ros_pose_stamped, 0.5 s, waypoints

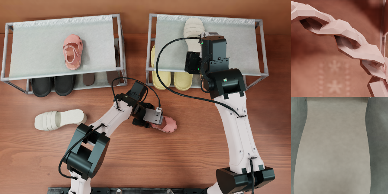R 494 -184 287, 65 -3 -76, -5 -100 0, 72. L 318 -22 18, -17 -54 -82, -96 27 2, 53. Camera 152 6 969, 28 0 -96, 1 -100 0
right_pose: {position: {x: 0.4937, y: -0.1840, z: 0.2871}, orientation: {x: 0.938, y: -0.023, z: 0.347, w: 0.007}}
right_gripper: {position: 0.0720}
left_pose: {position: {x: 0.3184, y: -0.0220, z: 0.0176}, orientation: {x: 0.579, y: -0.759, z: 0.171, w: 0.245}}
left_gripper: {position: 0.0534}

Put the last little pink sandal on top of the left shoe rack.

right_pose: {position: {x: 0.4936, y: -0.1840, z: 0.2871}, orientation: {x: 0.938, y: -0.023, z: 0.346, w: 0.006}}
right_gripper: {position: 0.0728}
left_pose: {position: {x: 0.3214, y: -0.0233, z: 0.0651}, orientation: {x: 0.576, y: -0.760, z: 0.181, w: 0.240}}
left_gripper: {position: 0.0401}
